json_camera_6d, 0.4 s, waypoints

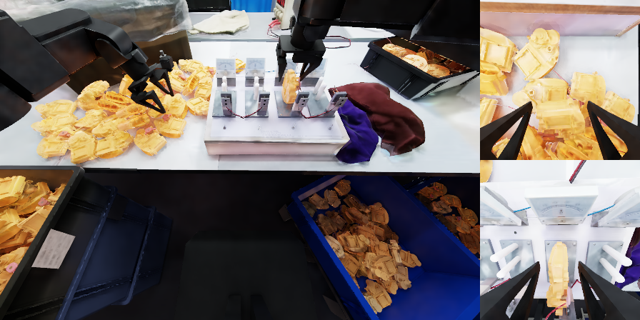R 148 -243 445, -1 42 91, 100 -2 2, 59. L -241 -191 498, 38 54 75, -4 82 -57, 87. Base. Camera 935, 0 -50 -86
{"right": {"position": [0.148, -0.243, 0.445], "rotation": [-0.022, -0.906, 0.422, 1.000, -0.016, 0.018], "gripper": 0.059}, "left": {"position": [-0.241, -0.191, 0.498], "rotation": [0.923, -0.185, -0.338, -0.041, 0.824, -0.565], "gripper": 0.087}, "base": [0.000, 0.000, 0.000]}

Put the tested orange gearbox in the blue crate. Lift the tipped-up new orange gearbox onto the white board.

{"right": {"position": [0.147, -0.242, 0.445], "rotation": [-0.024, -0.905, 0.425, 1.000, -0.017, 0.021], "gripper": 0.060}, "left": {"position": [-0.242, -0.188, 0.500], "rotation": [0.925, -0.184, -0.333, -0.041, 0.821, -0.569], "gripper": 0.088}, "base": [0.000, 0.000, 0.000]}
